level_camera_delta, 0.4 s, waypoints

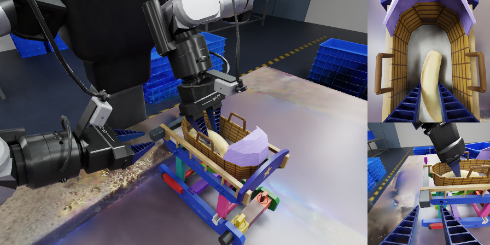R -86 336 385, 72 24 65, 66 4 -75, 41. L 69 349 403, 33 86 -38, -75 -1 -67, 30. Camera 550, 0 60 80, 100 0 0

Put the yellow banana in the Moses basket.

R500500500499500500501 L501501500500500500511
